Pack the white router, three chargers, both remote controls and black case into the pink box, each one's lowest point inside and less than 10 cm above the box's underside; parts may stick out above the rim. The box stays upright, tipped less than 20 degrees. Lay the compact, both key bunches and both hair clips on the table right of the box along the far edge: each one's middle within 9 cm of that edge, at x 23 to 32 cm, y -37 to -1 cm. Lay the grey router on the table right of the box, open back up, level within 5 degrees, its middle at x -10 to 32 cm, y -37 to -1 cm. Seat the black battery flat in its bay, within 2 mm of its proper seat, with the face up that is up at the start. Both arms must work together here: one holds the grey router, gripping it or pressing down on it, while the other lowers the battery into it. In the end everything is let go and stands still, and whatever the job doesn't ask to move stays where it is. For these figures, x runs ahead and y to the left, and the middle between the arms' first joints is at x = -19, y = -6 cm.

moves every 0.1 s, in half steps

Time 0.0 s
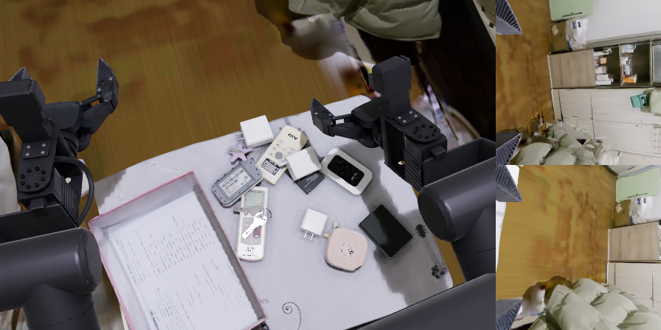C573 R541695349464558573590501543108e592656223 L430661343487528595599499514108e458657202

R502508474492512500500
R502516449485522503500
R496518431480528506490e462498454
R499520426479530503490e488494464
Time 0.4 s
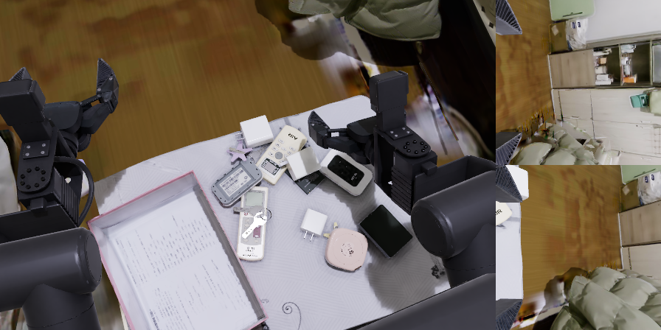C573 R542698339476566571596506527105e586656218 L430661343487528595599499514108e458657202

R497512454487516501492
R497514454489516502491
R502518439483526502494
R495514452487516503500
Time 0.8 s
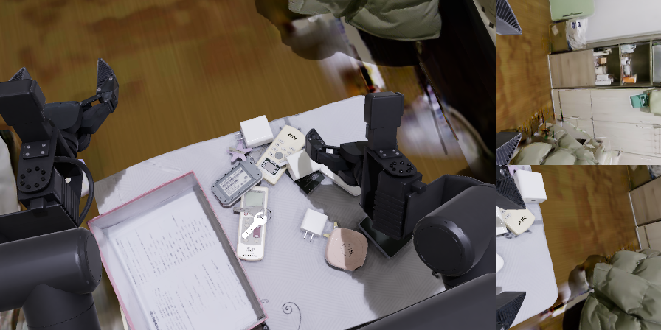C573 R542701330485572568599509513096e586655214 L430661343487528595599499514108e458657202

R499512454485512503493
R500516438477518503494e511498498
R502514457484512500500
R504516458480508497500
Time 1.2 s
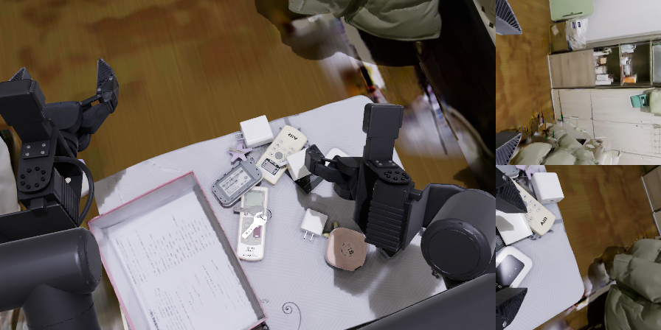C573 R542703319490580559599511501089e587654213 L430661343487528595599499514108e458657202

R502520439469512499500e500502510
R501510463481508502500e515502514
R505512464482508500500
R502518439471510499500
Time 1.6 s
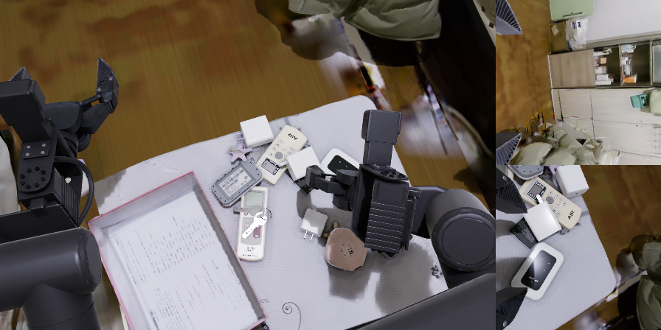C573 R542706310494588547599511493089e587655215 L430661343487528595599499514108e458657202

R498512458479508501500e510500509
R504514460480510499500e511500507
R502518441471510499500
R496514458481506502500
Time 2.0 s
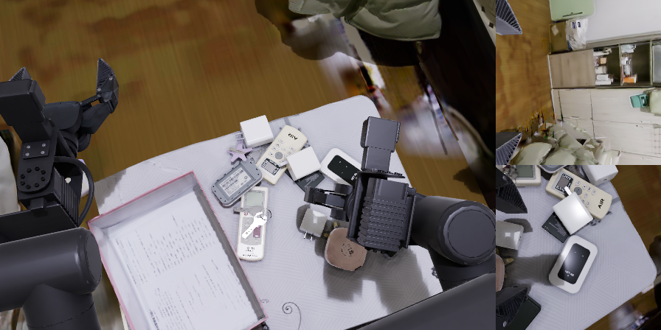C573 R542709299496596529598509484089e586655215 L430661343487528595599499514108e458657202

R502514459482508500500e501498488
R504522441480512506500e520492476
R501518455486508505500
R509506480485502492500
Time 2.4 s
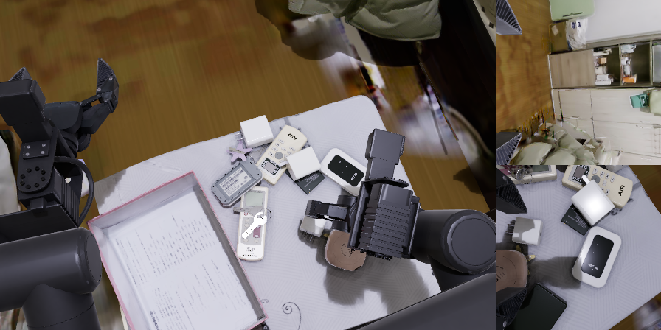C573 R543712291495598520597510477089e591653215 L430661343487528595599499514108e458657202

R501498496489500493500e730438714
R501498496489500493500e733436721
R528518461479500487500e704420714
R548534436471504483500e635424658
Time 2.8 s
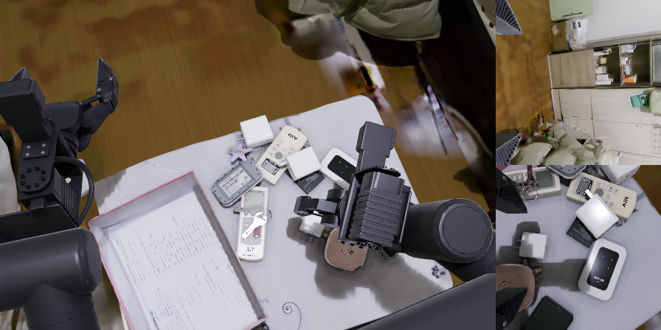C573 R539711288493599512596510474089e613648236 L430661343487528595599499514108e458657202

R545530443475506486500e568446594
R519514465485502494500
R501506478490502500500
R501506480490504500500
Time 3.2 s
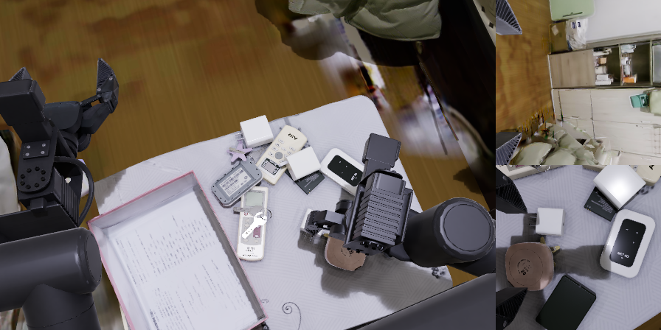C573 R543714281497600501595503470089e621642247 L430661343487528595599499514108e458657202

R500506482492504498500e507490522
R501506486492502498500e508488527
R501504486494500501500
R501504488494502501500
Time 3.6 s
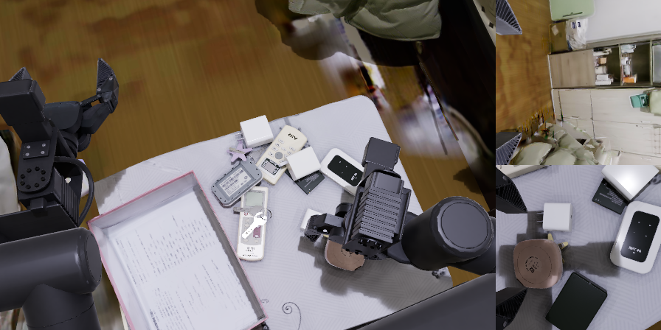C573 R543715278497600496595501469089e622641250 L430661343487528595599499514108e458657202

R501504486494502499500
R502504490e504490517
R501502494e506490518
hold
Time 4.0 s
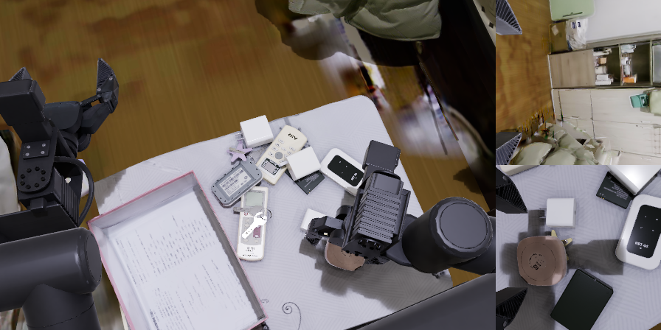C573 R543715277498600494595500468089e622640252 L430661343487528595599499514108e458657202

hold
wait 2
R508514500500498502500
R520528503500494502500
R522540501499492498500
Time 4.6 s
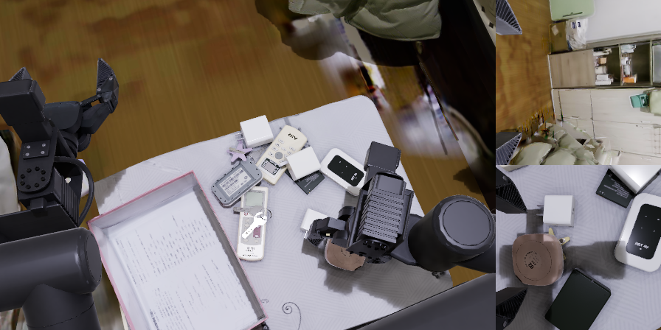C573 R545718277497600494596501471089e624638252 L430661343487528595599499514108e458657202

R515544499499494498500e502490519
R505538497e500494518
R506532499
R502524499
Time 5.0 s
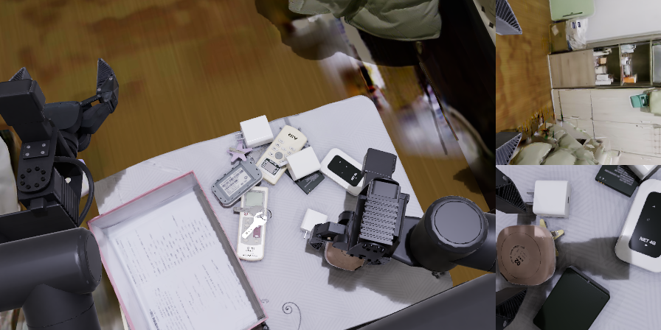C573 R546725277498600493596500472089e624638254 L430661343487528595599499514108e458657202

R500516498
R500508500500500500485
R498504500500500500485e500494516
R498502500500500500468e502492519
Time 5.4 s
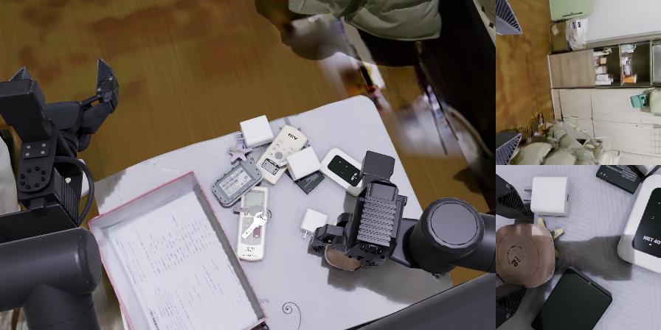C573 R546727276498600493596500472075e623638255 L430661343487528595599499514108e458657202

R501502502502498499475
R500502502500500500483
R500502500500500500483
R500482500500500500483
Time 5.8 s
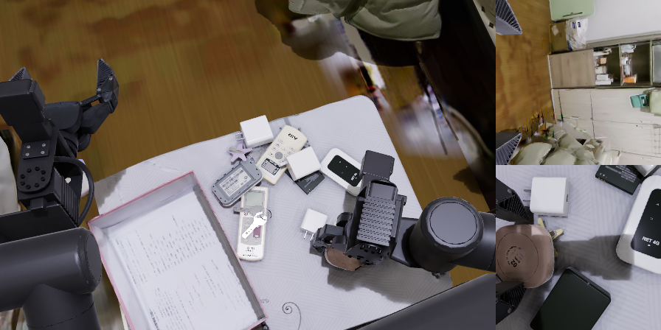C573 R546727276498600493596500472072e624637257 L430661343487528595599499514108e458657202

R500462500e512482517
R500442500e517474523
R501432504
R498456501
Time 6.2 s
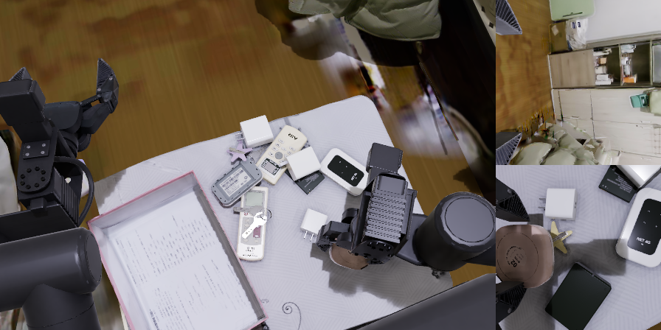C573 R546716276498600493596500472072e626633259 L430661343487528595599499514108e458657202

R497484503
hold
hold
R505498530 L523516497493512504492
R507498557 L544534496486522509492
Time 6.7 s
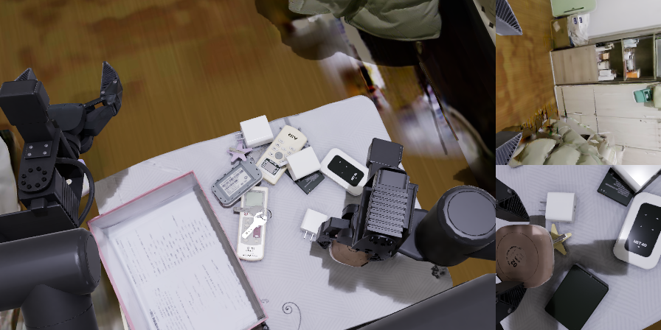C573 R546715279498600492596500473072e626632261 L433664343491531595600501508106e456656202

R509500580 L548536497485524511484
R509500582 L546532499487522509487e439484496
R510498578e492478541 L542532498488520507491e441482498
R508498580e490476543 L536532494487520509488
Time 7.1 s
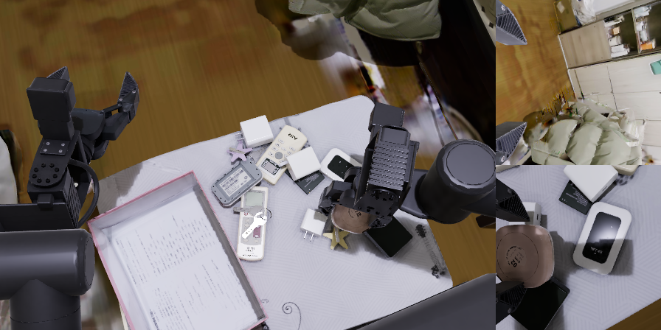C573 R548715293498600492596500473072e624630267 L442670342504539592599508493091e446653201

R511498581 L542530496487522509490
R511498581 L540532497487522509493
R504498552 L525520500492512506500
R503498554 L525520498490512506490
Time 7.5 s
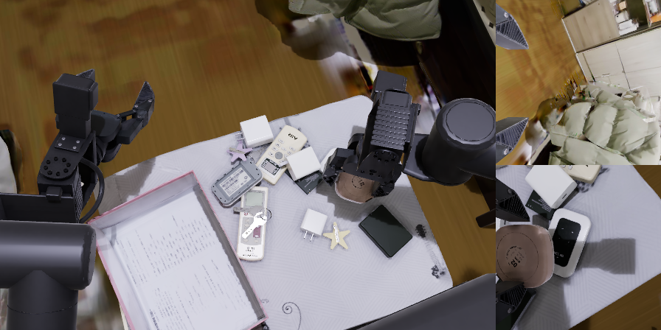C573 R550715306498600493596500472072e622627273 L449675342512546588598511481083e442652202

R503500563e482484533 L534526496488518505490
R508498580e478480540 L537528499488520507492
R505498555 L523520499492512506500
R504498552 L525518498492512506492
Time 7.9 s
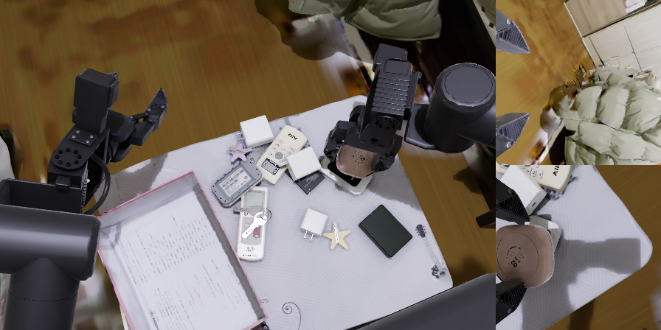C573 R551715318498600493596500473072e618625279 L456680341520553582594513468073e438649206

R506500559 L532528495490518508493
R508498578 L538530497487520509494
R504498552 L523520499492512506500
R502502550 L527518500493514504500
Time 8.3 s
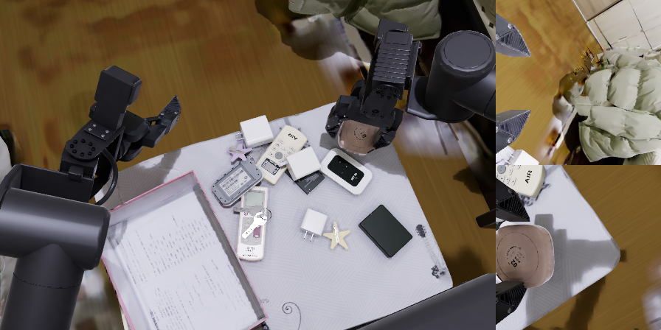C573 R553715330498600493596500473072e613624284 L462685340527560576589515457067e435647210

R504508559e463486532 L534528496488518507500
R508508576e453482540 L538530497487520509500
R506528559 L546536497485524511500
R503552538 L552544496483528512500
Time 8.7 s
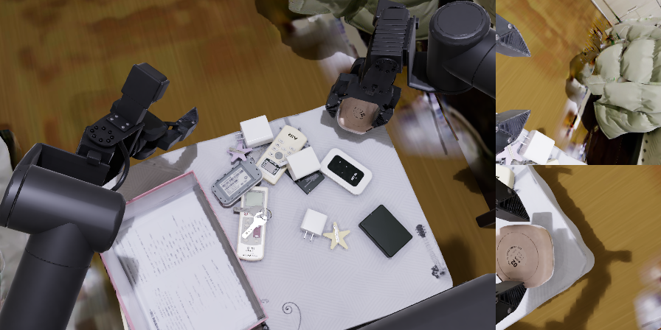C573 R554720341497600493596501472072e605622289 L471693339534569564580515442067e433645217

R503542513 L535526500490520508500
R503528505 L535526500490518508500
R499528504 L548538495485524511500
R500522498 L540526497490520508500
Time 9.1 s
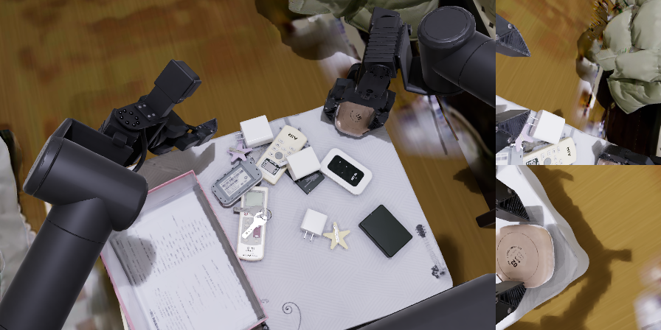C573 R554726342498600493596500472072e599624290 L479699338539576552569513429067e433641226

R500508498500500500514 L537526499490520508500
R500502500500500500513 L544538496485524511500
R502502500500500500511 L539526499490518508500
R502502500500500498505 L537524501490520508500
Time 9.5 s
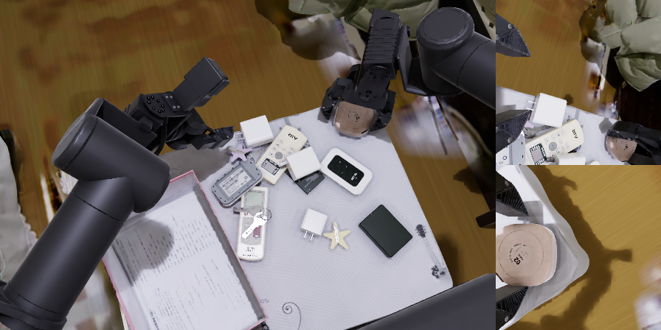C573 R554727342498600493596500472083e599624291 L487705337541582540558510419067e435639234

R500500500 L544536496485524511500
L539524499490518508500
R500492500 L531520501490516506500
R500484500 L525526498490518508500
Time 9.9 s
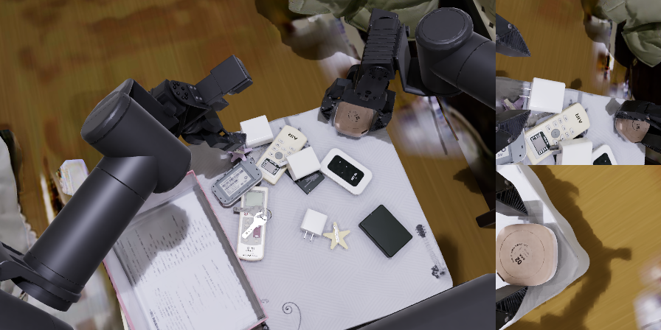C573 R554727342498600493596500473083e599624290 L493710336541586529548506412067e439636242

R500482500 L533524500490518508500
R500484502 L523520499492512506500
R500484500 L518514502495510505500
R502482500 L515512499495508503500
